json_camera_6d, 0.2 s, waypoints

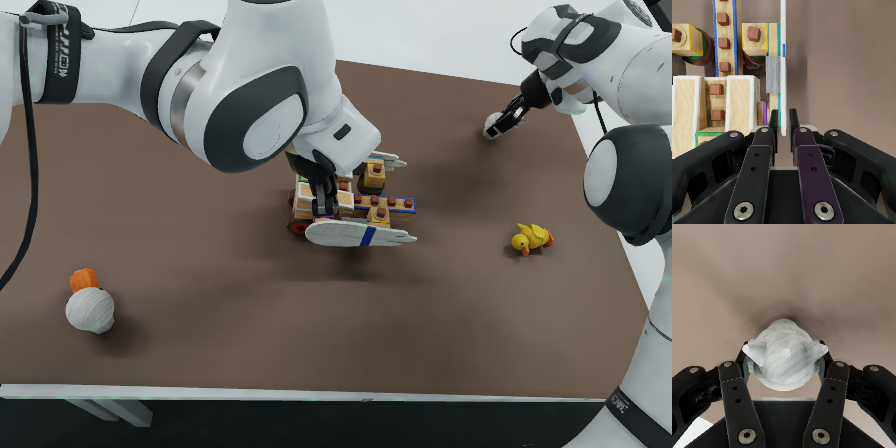R 374 -231 1023, -37 36 86, -57 64 -51, 57. L -8 -28 660, 13 51 85, 1 86 -51, 12. Camera 714, 16 -52 -84
{"right": {"position": [0.374, -0.231, 1.023], "rotation": [0.733, 0.680, 0.033, -0.570, 0.640, -0.515], "gripper": 0.057}, "left": {"position": [-0.008, -0.028, 0.660], "rotation": [0.991, -0.080, -0.108, 0.013, 0.857, -0.515], "gripper": 0.012}}

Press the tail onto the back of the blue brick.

{"right": {"position": [0.374, -0.231, 1.023], "rotation": [0.733, 0.680, 0.033, -0.570, 0.640, -0.515], "gripper": 0.017}, "left": {"position": [-0.008, -0.028, 0.660], "rotation": [0.991, -0.081, -0.108, 0.013, 0.857, -0.515], "gripper": 0.012}}
